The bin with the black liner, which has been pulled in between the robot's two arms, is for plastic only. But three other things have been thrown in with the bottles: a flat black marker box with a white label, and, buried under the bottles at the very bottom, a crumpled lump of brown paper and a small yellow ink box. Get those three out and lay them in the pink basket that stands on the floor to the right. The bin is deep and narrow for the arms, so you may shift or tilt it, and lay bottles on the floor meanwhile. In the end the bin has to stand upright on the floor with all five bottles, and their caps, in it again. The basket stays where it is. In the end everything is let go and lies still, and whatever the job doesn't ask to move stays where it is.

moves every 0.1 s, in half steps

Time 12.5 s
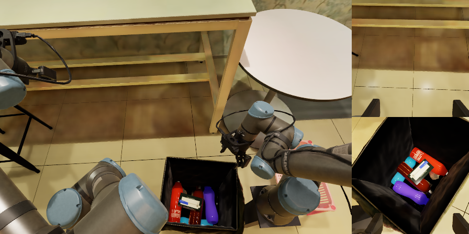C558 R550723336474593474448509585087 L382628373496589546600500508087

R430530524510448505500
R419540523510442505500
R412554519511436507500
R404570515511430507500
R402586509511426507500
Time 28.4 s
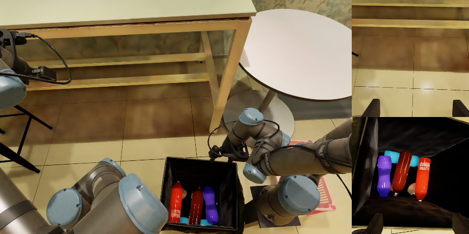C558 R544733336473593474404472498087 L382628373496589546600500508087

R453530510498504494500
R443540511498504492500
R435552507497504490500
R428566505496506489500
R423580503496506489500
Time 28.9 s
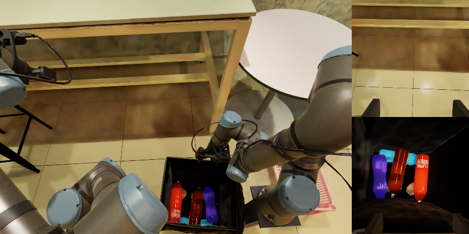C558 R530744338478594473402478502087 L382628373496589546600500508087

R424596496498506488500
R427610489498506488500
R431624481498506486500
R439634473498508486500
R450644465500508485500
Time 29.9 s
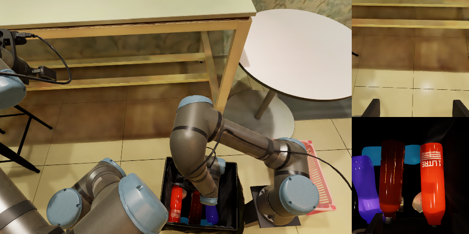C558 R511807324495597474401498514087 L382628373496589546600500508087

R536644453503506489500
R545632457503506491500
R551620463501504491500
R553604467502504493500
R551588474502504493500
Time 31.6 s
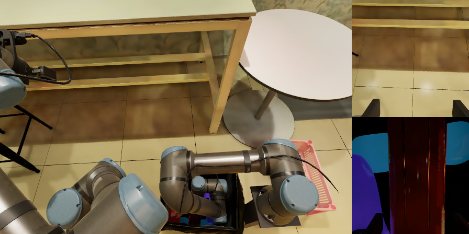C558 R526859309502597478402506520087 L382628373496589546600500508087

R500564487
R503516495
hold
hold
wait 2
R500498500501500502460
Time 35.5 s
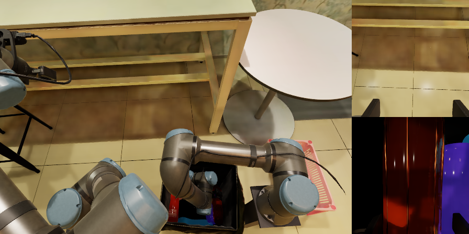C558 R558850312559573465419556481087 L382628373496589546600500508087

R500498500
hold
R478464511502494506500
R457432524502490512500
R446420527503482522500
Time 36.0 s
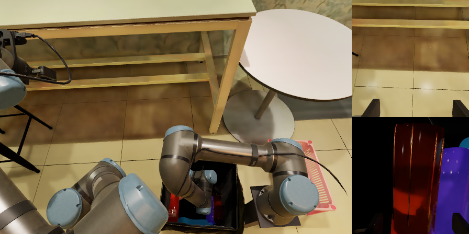C558 R554842314557576468417552478087 L382628373496589546600500508087

R453434523503478529500
R460448519503474530500
R459454517503474530500
R459462517503474530500
R459462515503474530500
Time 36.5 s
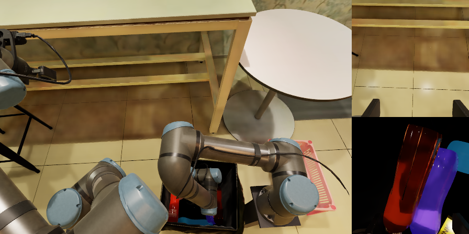C558 R544831319542588480413533463087 L382628373496589546600500508087

R455462518503472529500
R453462517503472529500
R450462520503472529500
R448460520503472529500
R443456524502472527500
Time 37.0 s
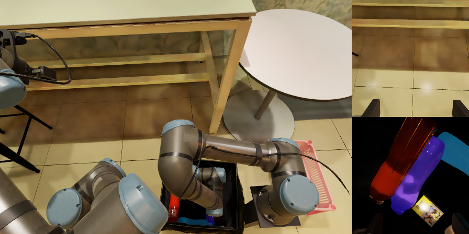C558 R534822323525596489418515444087 L382628373496589546600500508087

R439454525502470527500
R432450529502470527500
R428448533502470527500
R452466521501482516500
R480484510500492508500
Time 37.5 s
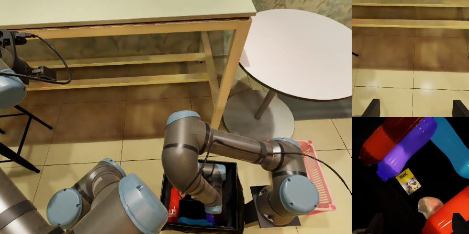C558 R521813329510599493430502429087 L382628373496589546600500508087

hold
hold
hold
hold
R498514501500496500500
R492552500501482502500
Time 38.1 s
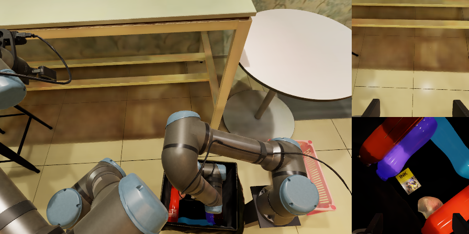C558 R520815329509599493431502427087 L382628373496589546600500508087

R490606501501464504500
R496652499503448503500
R512678498503442503500
R530684495503438503500
R547672496503442503500
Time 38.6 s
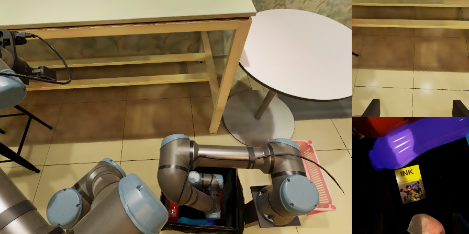C558 R523850329508600499466502406087 L382628373496589546600500508087

R549640497503452501500
R537590499503470501500
R516540499501486502500
R504510499
hold
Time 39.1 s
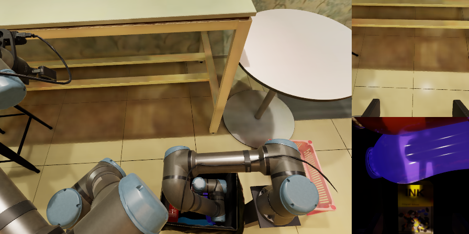C558 R528865328507600501484502401087 L382628373496589546600500508087

hold
hold
R500532500
R503590501
R508612504
R507572502
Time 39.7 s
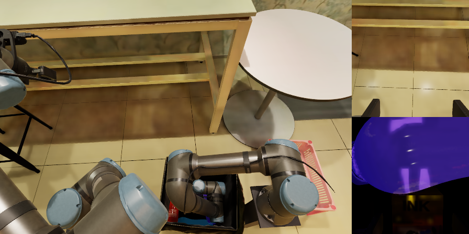C558 R529879329506600501484502401087 L382628373496589546600500508087

R504520501
hold
hold
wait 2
R500498500500500500460
R498498501500500500460
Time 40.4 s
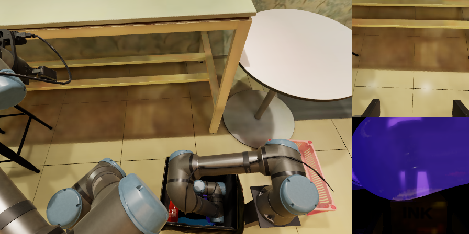C558 R530880329507600501484502401079 L382628373496589546600500508087

R498498501500500500460
R498500501500500500460
R500500500500500500460
R500500500500500500460
R500500500500500500460
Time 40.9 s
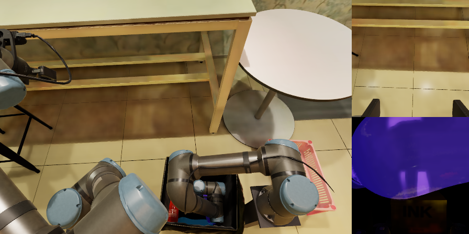C558 R529880329507600501484502401055 L382628373496589546600500508087

hold
R496456499
R492412500
R490378501502500499490
R490378501
R492378500504500499490
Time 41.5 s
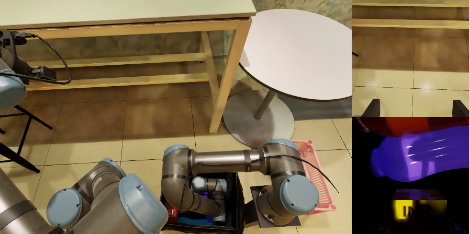C558 R528859329507600502484503401055 L382628373496589546600500508087

R492378500
R494380500504502499490
R494378500
R496378499504502501490
R496378501506502500490
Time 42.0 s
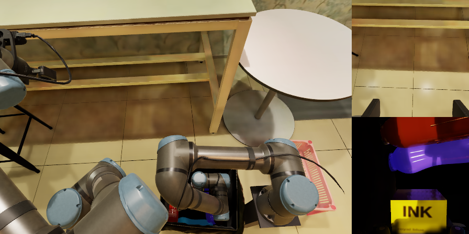C558 R527831329508600505483506402055 L382628373496589546600500508087

R497380503506502500490
R495378506
R497378505504502501490
R498378507
R499380509505502503490
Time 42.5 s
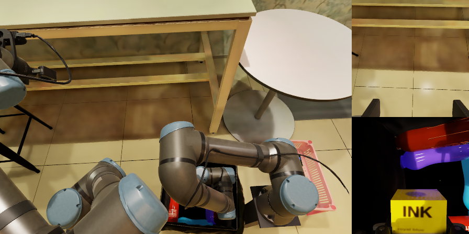C558 R527803330508599508481510402055 L382628373496589546600500508087

R497378511503502503490
R498378513506502505490
R498378513504502505490
R499380517502502508490
R495380518500502508490
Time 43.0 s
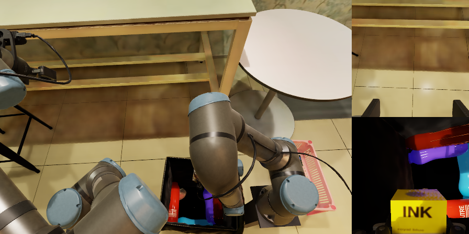C558 R526775333504599511479511403055 L382628373496589546600500508087

R494382523502502512490
R493382525500502513490
R495382531499502517490
R494382533496502520490
R493384538493500525490
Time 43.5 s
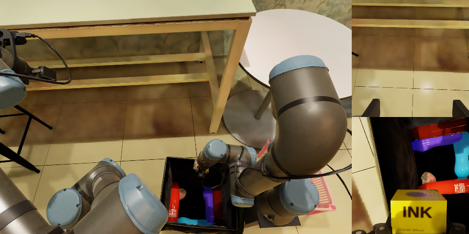C558 R525748339491599509477507403055 L382628373496589546600500508087

R490386543490500530490
R492428530494500521490
R496470514499500509490
hold
hold
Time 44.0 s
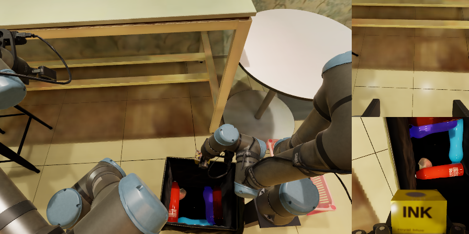C558 R524736343480598506476501403055 L382628373496589546600500508087

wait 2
R501502504500502500490
R505506515499506498490
R513510534499514498490
R521516554499520498490
R533522572499528498490
R542530588499534496490
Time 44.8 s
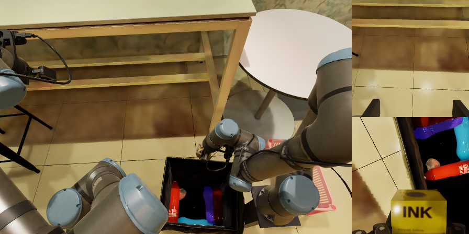C558 R528740354483598508463501407055 L382628373496589546600500508087

R556536600496540495490
R573544609496544495490
R592550616496548495490
R612558618496552495490
R633566618496556495490
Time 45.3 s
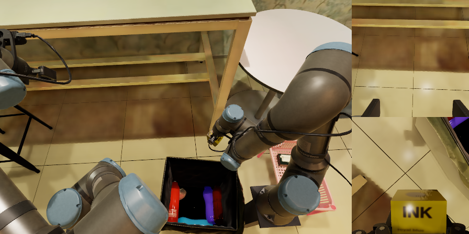C558 R548751379491599510432501427055 L382628373496589546600500508087

R655574609494558495490
R675582599494560494490
R693588583492562496490
R708594563492564496490
R721598538493564498490
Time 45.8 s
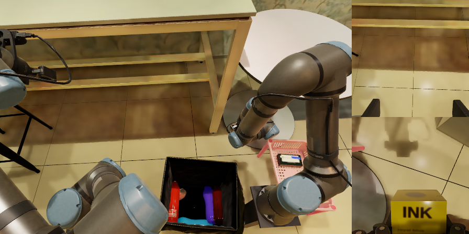C558 R590770399499600508405501468055 L382628373496589546600500508087

R726604512491564497490
R727606484491564499490
R722608461491562499490
R712606434492560500490
R697606414492558500490
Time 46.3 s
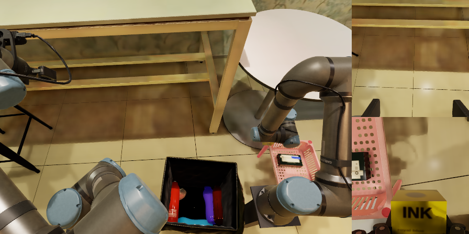C558 R641794393502600500401502517055 L382628373496589546600500508087

R678602397492556500490
R656598387494552500490
R635590383494548502490
R612582382494542502490
R589572389497538503490
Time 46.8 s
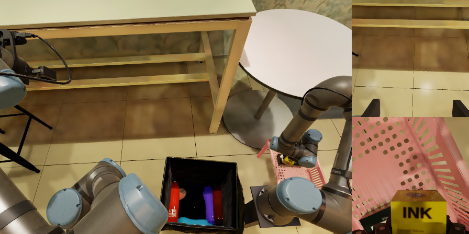C558 R673815367500600495415503553055 L382628373496589546600500508087

R567562400496532501490
R552550417498526501490
R535536437496518501490
R519522461498512501490
R507510483
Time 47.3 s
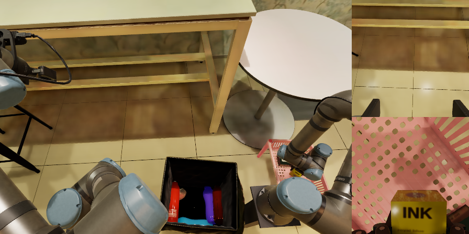C558 R683824352498600493425503566055 L382628373496589546600500508087

R500504494
hold
hold
hold
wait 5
R503524501
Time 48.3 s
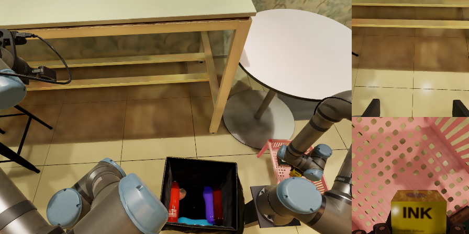C558 R683825352498600493425503566055 L382628373496589546600500508087

R503566501
R501584502
R499554498
R500516500
hold
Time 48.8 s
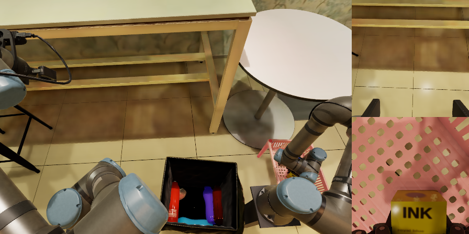C558 R683836351498600493425503566055 L382628373496589546600500508087

hold
hold
R501500502500498500518
R501498502500498500518
R501498502500500500518
R501498502500500500514
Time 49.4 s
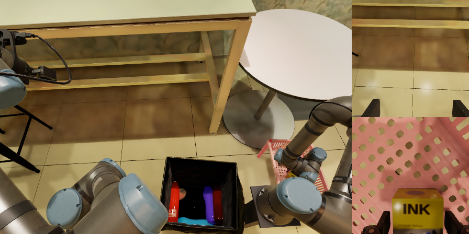C558 R683836352498600493425503566072 L382628373496589546600500508087

hold
hold
R486458502494494502500
R471416503486488502500
R445392504477480501500
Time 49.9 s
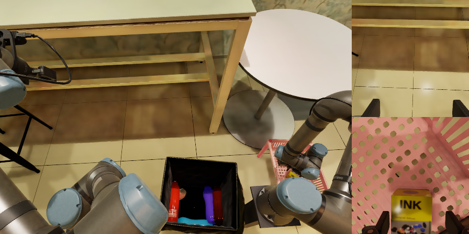C558 R679826352498599487422506562073 L382628373496589546600500508087

R426400506475476499500
R409410503475474499515
R406412500477474501515
R401418493477474501514
R401420491477474501500
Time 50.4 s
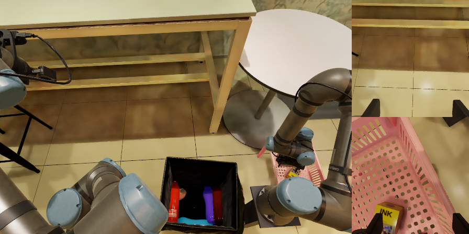C558 R659806352502595468411516542087 L382628373496589546600500508087

R399422485479474500500
R400422483479474500500
R399424479482472501500
R399426477484472501500
R399428471485474500500
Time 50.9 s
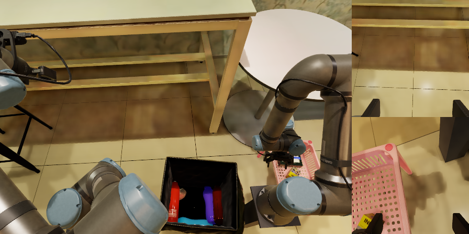C558 R635788347510589455404521519087 L382628373496589546600500508087

R398428469487476500500
R400428466488476502500
R400430466490474501500
R401430464492474500500
R400432462494474502500
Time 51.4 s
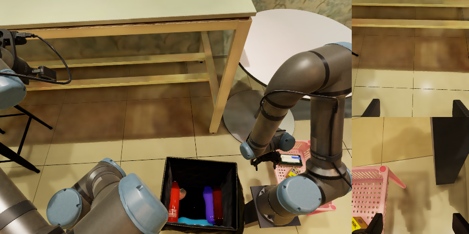C558 R612772339520585451402521497087 L382628373496589546600500508087

R400430460499476503500
R399432458499476503500
R399432458503476501500
R401432457505476503500
R402432459512476505500
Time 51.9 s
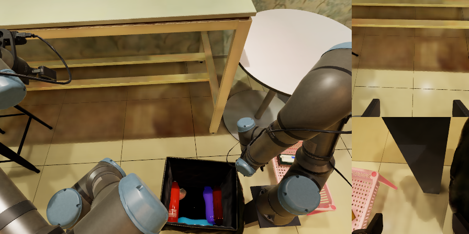C558 R589756330527586457404520479087 L382628373496589546600500508087

R400432460514476506500
R399432464521476508500
R400430468524478509500
R409436478530480510500
R416442486533482511500
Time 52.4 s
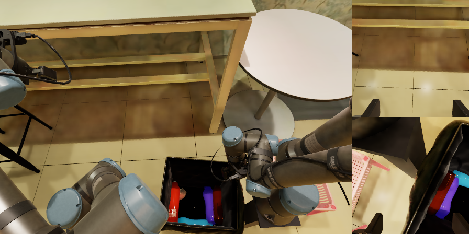C558 R567741323527594479408519465087 L382628373496589546600500508087

R448466495521488508500
R479486498508494504500
hold
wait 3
R496500499
R486502502501498502500
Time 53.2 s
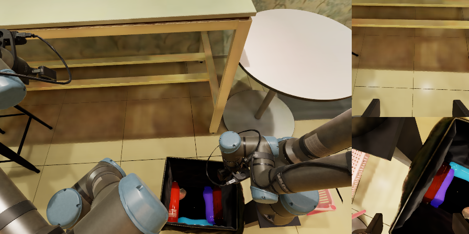C558 R562738322526596486409519463087 L382628373496589546600500508087

R470504505501494504500
R450510509500488506500
R434514510498484507500
R420520512499482509500
R408528514499480511500
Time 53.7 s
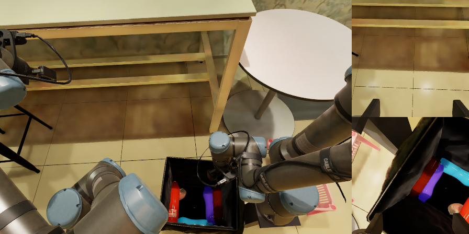C558 R548741324521597488413514454087 L382628373496589546600500508087

R396538515500476513500
R388550516500472515500
R384562517500470515500
R381576516501468516500
R381590516501468516500
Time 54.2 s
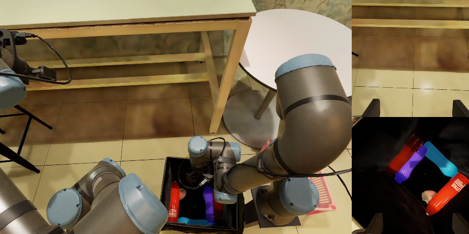C558 R522754328511599492424503435087 L382628373496589546600500508087

R385602513503466516500
R391616513503464516500
R400628510503464516500
R415640510505464517500
R431646507505464517500
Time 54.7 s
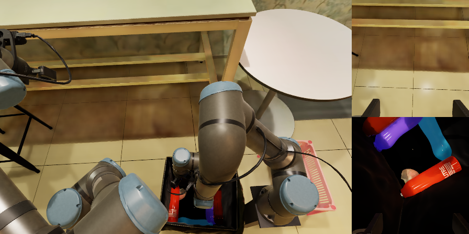C558 R498782331499600496445496416087 L382628373496589546600500508087

R447650506507464517500
R464652505507464515500
R482652501509466514500
R500648500509466514500
R514642498509468514500
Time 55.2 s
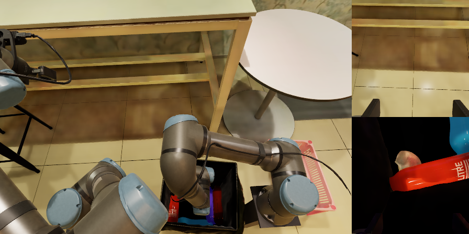C558 R492816332487599500471497404087 L382628373496589546600500508087

R527632500508470512500
R537622497509474510500
R547608498509476510500
R551594497509478510500
R551580497507480508500
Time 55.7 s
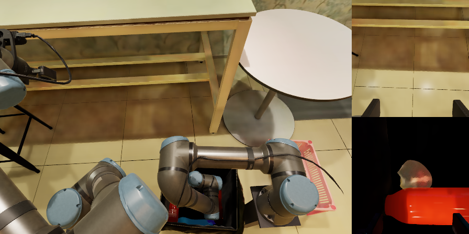C558 R501842331478597504491502400087 L382628373496589546600500508087

R547566498506482506500
R541552498506486505500
R531536499504490505500
R520522498503494503500
R510508499
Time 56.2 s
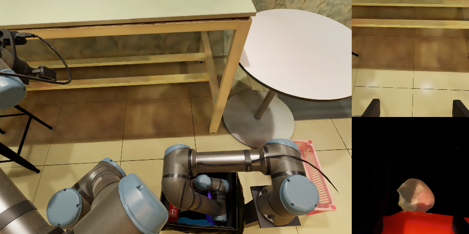C558 R508851331473596505500505400087 L382628373496589546600500508087

R504502501
hold
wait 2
R494518500
R479562500497500503500
R463612501495500506500
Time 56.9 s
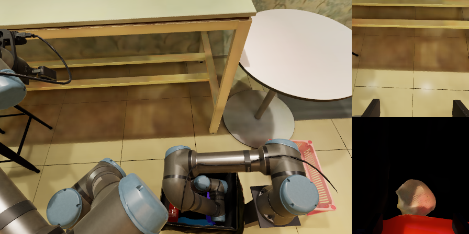C558 R505858331472596504500504400087 L382628373496589546600500508087

R457640503494500508500
R461630502496500508500
R475592501497500505500
R492542500
R500512500
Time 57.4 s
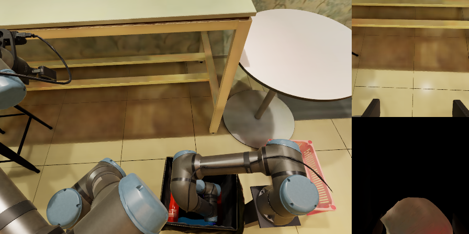C558 R499879331468595502500502400087 L382628373496589546600500508087

hold
hold
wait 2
R502500499500500500460
R502500499500500500460
R500500500500500500460
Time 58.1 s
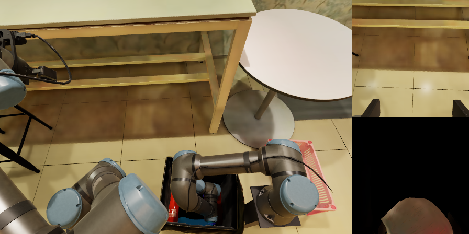C558 R499879331468595502500502400078 L382628373496589546600500508087

R502500499500500500460
R502500499500500500460
R500500500500500500460
R500500500
hold
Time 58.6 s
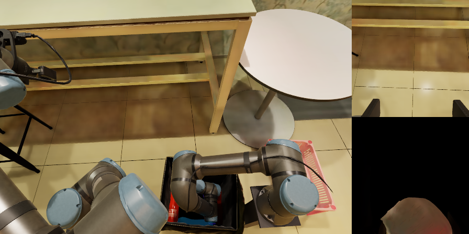C558 R499879331468595502500502400077 L382628373496589546600500508087

R513496500498500494490
R525492499498500488490
R533488498499500482490
R527488498499500484490
R527488498499500484490
